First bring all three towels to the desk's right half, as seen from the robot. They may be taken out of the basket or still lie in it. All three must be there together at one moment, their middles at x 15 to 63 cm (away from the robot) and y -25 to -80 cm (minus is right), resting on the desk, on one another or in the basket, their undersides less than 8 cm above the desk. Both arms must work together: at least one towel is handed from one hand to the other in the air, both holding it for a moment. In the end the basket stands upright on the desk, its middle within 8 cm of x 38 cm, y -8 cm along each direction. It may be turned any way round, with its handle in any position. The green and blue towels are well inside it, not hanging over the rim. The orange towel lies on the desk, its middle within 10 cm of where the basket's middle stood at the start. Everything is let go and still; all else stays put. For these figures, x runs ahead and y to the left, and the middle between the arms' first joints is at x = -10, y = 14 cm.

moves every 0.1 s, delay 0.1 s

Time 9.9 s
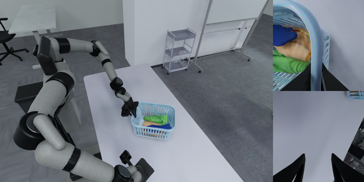C543 R511686317537587533565450557044e429591312 L497705408532589467410539519012e432620483

L512498458499515500490
L511499458498515500490e516512477
L511500458498515501490e515514476
L510500458499515501490
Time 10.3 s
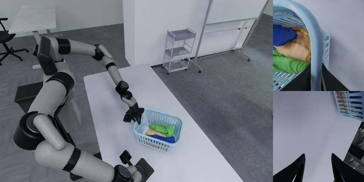C543 R511686317537587533565450557044e429591312 L503704396527589463415540534012e438622475

L509500458499515501490
L510498456498515501490
L509498455498516501490
L508499455498516501490
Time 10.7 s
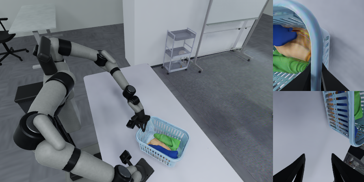C543 R511686317537587533565450557044e429591312 L510705381518589458424539552012e444627462

L508501456498515501490
L508503456498515501490
L503502459498514501490
L497512470498508502490
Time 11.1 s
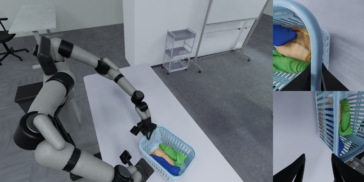C543 R511686317537587533565450557044e429591312 L517707369510589456435539565012e448631446

L493522479498504502490
L493520486497502502490
L495511489497501501490e499513495
L494504490498502500535e499510501
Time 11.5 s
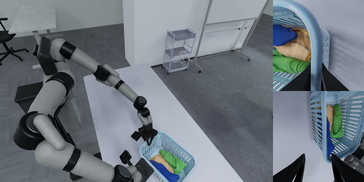C543 R511686317537587533565450557044e429591312 L517713365507589455437539567012e448634437

L492504493499501502535
L494504497500501502528
L495504497500501502508
L494489505
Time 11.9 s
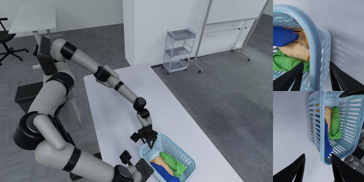C543 R511686317537587533565450557044e429591312 L517713363508588454439541568045e448636438

L492473511e499494535
L496464520e499488540
L499471530
L499473531502498501500
